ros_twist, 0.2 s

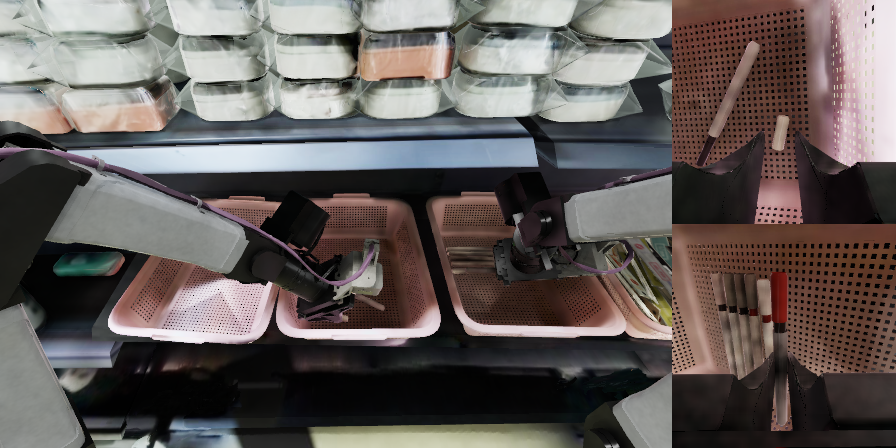R 336 -318 34, 42 -38 -82, -88 3 -47, 10. L 257 1 27, 9 -67 -73, -98 7 -18, 26. Camera -94 5 532, 76 0 -65, -1 -100 -1

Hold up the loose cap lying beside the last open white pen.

right_twist: {linear: {x: 0.030, y: -0.005, z: 0.000}, angular: {x: -0.01, y: -0.11, z: -0.04}}
right_gripper: {position: 0.000}
left_twist: {linear: {x: 0.006, y: 0.001, z: -0.025}, angular: {x: 0.04, y: 0.07, z: -0.03}}
left_gripper: {position: 0.026}
